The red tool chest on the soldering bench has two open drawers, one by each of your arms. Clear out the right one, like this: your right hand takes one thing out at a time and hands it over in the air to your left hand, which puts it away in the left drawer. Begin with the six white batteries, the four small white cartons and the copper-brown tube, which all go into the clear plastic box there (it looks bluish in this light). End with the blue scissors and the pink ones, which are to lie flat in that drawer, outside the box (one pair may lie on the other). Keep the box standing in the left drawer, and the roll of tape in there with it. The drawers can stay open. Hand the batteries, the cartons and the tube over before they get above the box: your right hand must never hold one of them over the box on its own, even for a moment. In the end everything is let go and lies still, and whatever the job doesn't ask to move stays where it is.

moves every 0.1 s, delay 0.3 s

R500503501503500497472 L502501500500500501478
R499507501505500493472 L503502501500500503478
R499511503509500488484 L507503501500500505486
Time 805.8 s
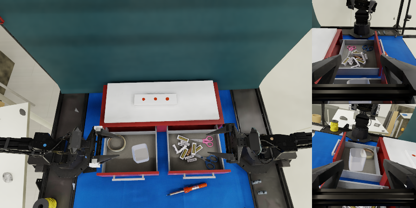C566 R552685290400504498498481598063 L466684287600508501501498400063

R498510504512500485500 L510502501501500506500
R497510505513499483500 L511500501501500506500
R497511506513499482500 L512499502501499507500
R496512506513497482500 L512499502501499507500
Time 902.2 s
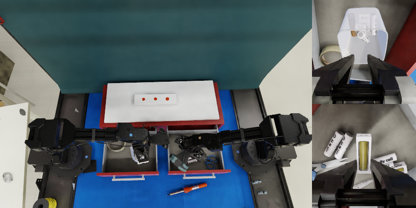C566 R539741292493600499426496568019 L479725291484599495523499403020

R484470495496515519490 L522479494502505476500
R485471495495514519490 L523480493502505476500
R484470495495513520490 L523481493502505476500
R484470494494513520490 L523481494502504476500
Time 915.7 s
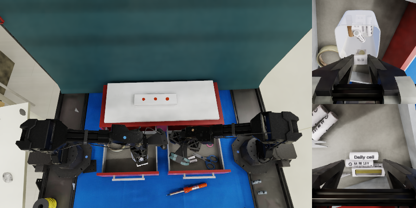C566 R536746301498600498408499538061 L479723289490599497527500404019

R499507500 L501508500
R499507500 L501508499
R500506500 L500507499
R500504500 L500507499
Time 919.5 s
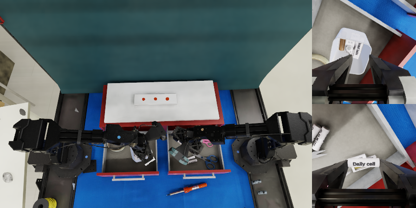C566 R532733299479598500423483561048 L487720289515599498555490417026

R490477491495514516500 L518486498495484483500
R490477491494514516500 L518485498494485483500
R489477491493513515500 L518485498493486484500
R489477491493513515500 L518485497492486484500
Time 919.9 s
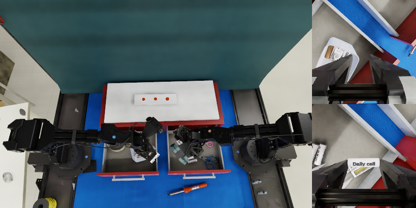C566 R529727297463593501439475575048 L494716289533594499569475432026

R489477491492513516500 L519485497492486484500
R490477491492512516500 L518485498491486483500
R490476491491512516500 L518485497491487483500
R490476491490511515500 L518485497490487483500
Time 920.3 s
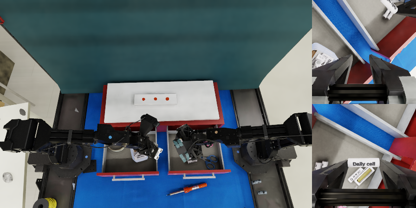C566 R526720295449586502458474587048 L500713289550587500575457449026

R490477491490510515500 L518485497490488483500
R490477490489511515500 L518484496489489483500
R490476490488510516500 L518483495489490483500
R490476490488509516500 L518484495488490484500
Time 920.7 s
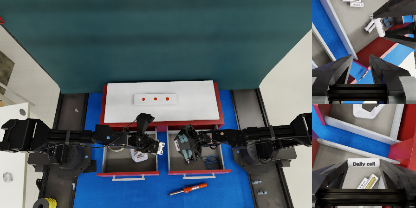C566 R523714293436577501476479595048 L506709290566575501572438470026

R490476491488509516500 L518484495487491484500
R490475491487509516500 L518486494487492484500
R493483492492504510500 L512492495492495489500
R496489494497500506500 L506498494497499495500
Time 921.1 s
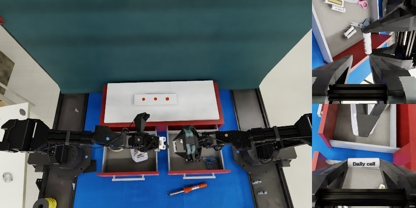C566 R520707291425566500493491599048 L512704291579562503562422492026

R498495495 L502501494
R499495496 L501500494
R499495496 L501501494
R499494496 L501501494
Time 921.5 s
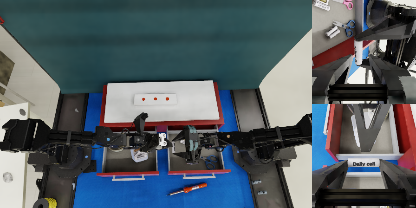C566 R519704290419559500499500600048 L516701291585552504552415504026

R499496497 L501502495
R499498498 L501501497
hold
hold
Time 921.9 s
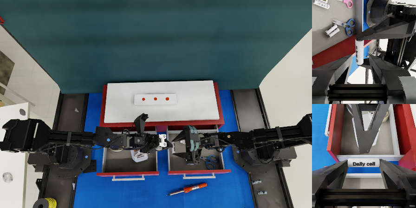C566 R519703289418558499499500600048 L516701290585552503552415503026

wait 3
L502502498500500500507
L504503498500500500507
L505503497500501499505
L507501498
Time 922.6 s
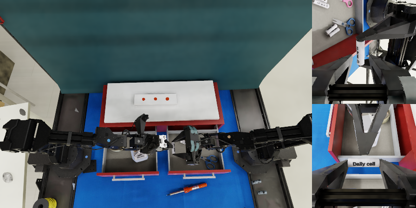C566 R518703289418557499499500600048 L516701289585552503552415502027

L508501499
L507501500
L508498500
L510498501
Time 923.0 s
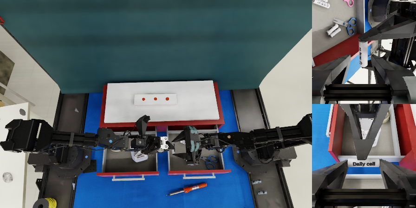C566 R518703289418557499499500600048 L517704289585553502553415500032

L509497501
L507495501
L505495501
L504493501
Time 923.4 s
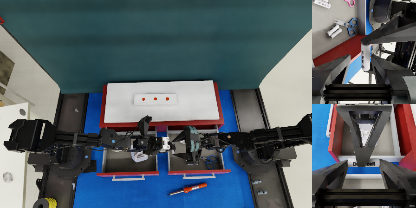C566 R518703289418557499499500600048 L519706289585553502553415501032

L503493500
L503492501
L503493501
L502495500
L501497501
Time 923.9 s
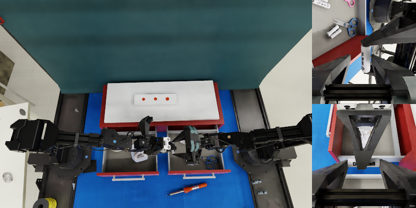C566 R518703289418557499499500600048 L520706289585553502553415501032

L501497501
hold
hold
hold
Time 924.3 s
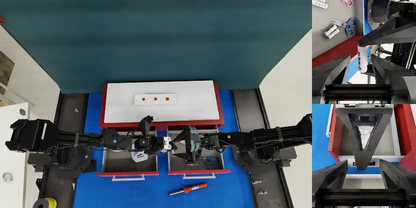C566 R518703289418557499499500600048 L520705289585552502552415501032

hold
L500500500500500500477
L500499500500500500477
L500500500500500500486
hold
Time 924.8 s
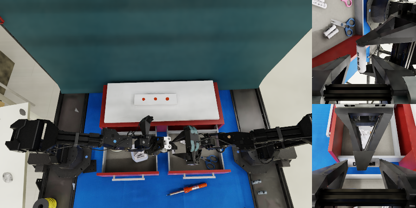C566 R518703289418557499499500600048 L521705289586552502552414501028

hold
hold
L500501500500500501505
hold
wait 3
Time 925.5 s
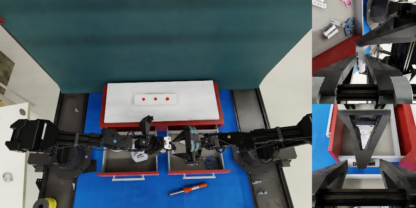C566 R518703289418557499499500600048 L521704289586552502552414501012

R500500500500500500514
R500501501500501500514
R500500500500500500509
hold
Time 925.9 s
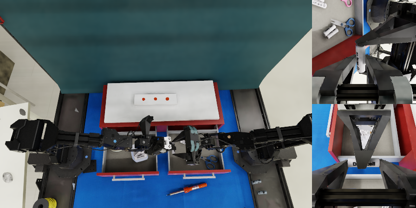C566 R518703289418557499499500600050 L521704289585552502552415501012

hold
hold
R505503500499501499500 L494498500501500501500
R510507500498502498500 L489496500502501501500
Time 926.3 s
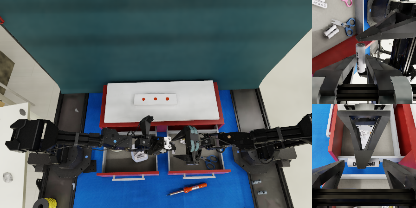C566 R518702289418557499499500600061 L521705289585552502552415501012

R515513498493505493500 L483497501508505505500
R518519496488508489500 L478503501512508511500
R518520495486510486500 L477507501514510514500
R517520495486511486500 L478508501515511514500
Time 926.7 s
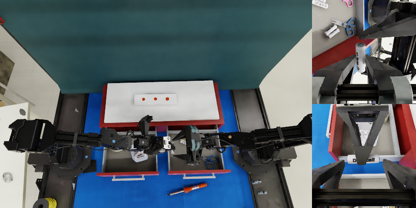C566 R519702289418557499501503600061 L519704289585553502553415499012

R516518495486512486500 L479507502514512513500
R514516494487512486500 L481504502514513513500
R513515494487513486500 L481504502513513513500
R512516494488513486500 L482504503512513513500
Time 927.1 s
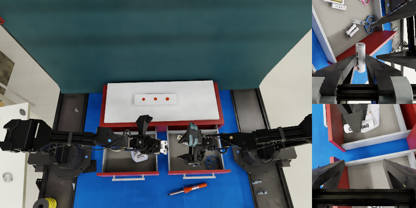C566 R525708288428569499516518597061 L511707289574567502566427479012

R513518495489514485500 L482505503512514513500
R512518495490514485500 L482504504511514513500
R513519495490514485500 L482504504510514513500
R513518495491515485500 L482505505510514513500
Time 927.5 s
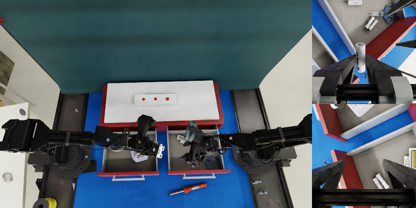C566 R530712287439579499536529588061 L504710288562579501571444457012

R513518495492516485500 L482506505509515514500
R513517494492515485500 L481507505508515514500
R514517495493515485500 L481508505507515514500
R514518495494516484500 L482510505507515515500
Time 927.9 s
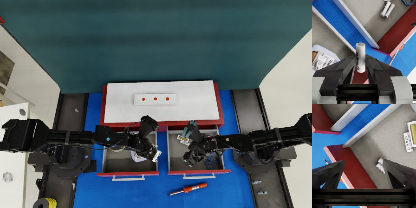C566 R534717286453588499558532575061 L498712288548588501569463438012

R514518495495517484500 L482510505506516515500
R515518495496517484500 L482510505505516515500
R515518495497517485500 L481511504504516515500
R515519495497517485500 L481511504503516515500
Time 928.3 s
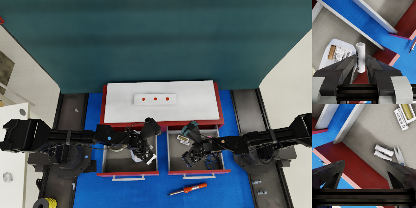C566 R538721284468595500577526558061 L491714289532595501559480422012

R515521496498517485500 L481512504503516515500
R515522496499517484500 L481513505502516515500
R512523497500512488500 L486515504501511511500
R508521497500506492500 L492515504500506507500
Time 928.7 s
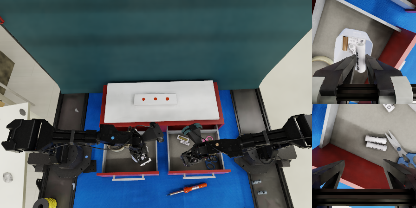C566 R543726283484599501592515537061 L484718289515599500543493410012

R507520498501503495500 L495514503500503505500
R507518499501502496500 L494514503500502504500
R508517500501501495500 L494513503500501504500
R509517500500501495500 L494513503500501504500
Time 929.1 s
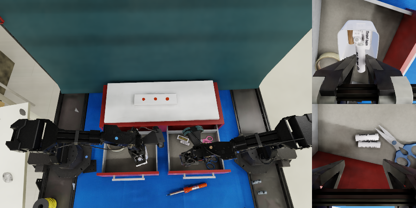C566 R545732282494600502597505524061 L481721290505600500530498405012

R509516500500501495500 L494513502500501504500
R510516501501502496500 L493513502499501504500
R510515501501502496500 L494512502499501503500
R509512501501500496500 L495509503
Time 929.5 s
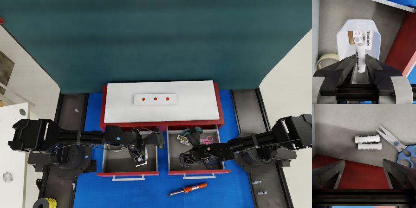C566 R544735282496600502597504522061 L480723290503600500528499404012

R509510500501499496500 L495508502
R509508500500499496500 L495506502
R509507501500500496500 L495506502
R509507501501500496500 L496505502
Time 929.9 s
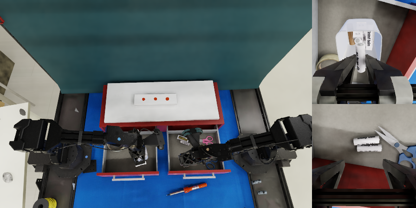C566 R545737282496600502598503520061 L480725290502600500526499403012

R509507501501499496500 L495506502
R507506501501499497500 L496504501
R504504500 L498503500
R502502500
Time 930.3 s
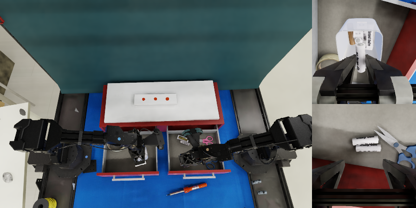C566 R545738282497600502598502520061 L479726290501600500526499403012

hold
hold
hold
hold
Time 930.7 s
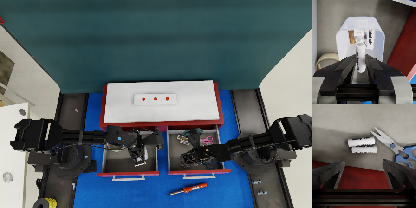C566 R547739282499600503598500521061 L478727290500600499527499404012

R500503500
R500506500
R500506500
R499507500 L501503500
R499507500500499500500 L501505500
R499507500 L501506499
R500508500 L501507500500499500500
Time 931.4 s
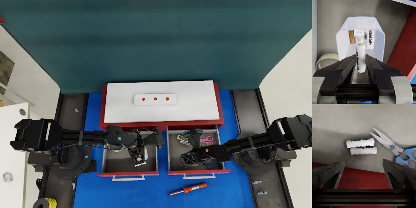C566 R547741282500600503598500521061 L478727290500600499527499404012

R500508500 L501508500
R500507500 L501507500
R500507500 L500507499
R499507500 L500507499
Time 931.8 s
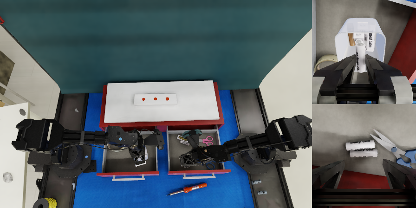C566 R547743282500600503598499521061 L479729290500600499527499404012

R500507500 L500507499
R500508500 L500507500
R499508500 L500508500
R500507500 L500507500
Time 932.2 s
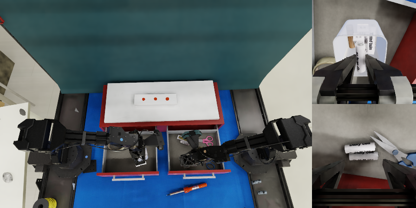C566 R547746282500600503598499521061 L479732290500600499527499404012

R500507500 L500507499
R500508500 L500507500
R499507500 L500507499
R500505500 L500507499
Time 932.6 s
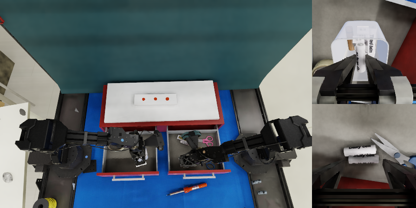C566 R547748282500600503598499521061 L479734290500600499527499404012

R500503500 L500508499
L500507500
L500505499
R500500500 L500500500
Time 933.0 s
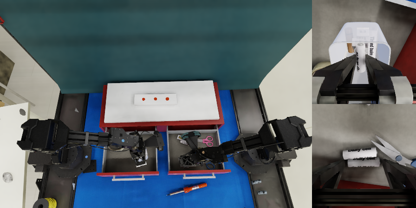C566 R547750282500600503598499522061 L479737290500600499527499404012

R500500500 L500500500
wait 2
R499499501500500500481 L500501500500500500514
R499499500500500500481 L500500500500500500507
R499499500500500500489
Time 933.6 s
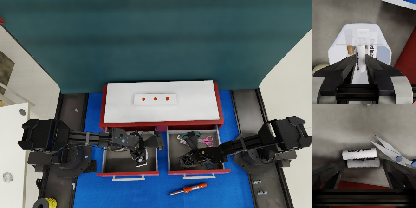C566 R547751282500600503598499522061 L479737290500600499527499404012

R499499500500500500495
R499499501500500501495
R498499500500500501495
R499500500500500500505
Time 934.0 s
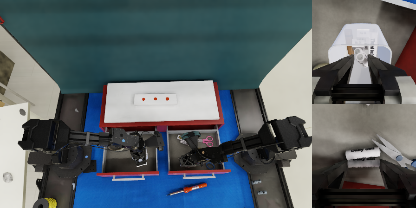C566 R547751282500600503598499522048 L479738290500600499527499404020

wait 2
R499490500 L500489499
R499480499 L500478499
R494468501500495505500 L505463499500496496500
R489460502499489509500 L511453499500493492500
R486462503500485513500 L517458499499487487500
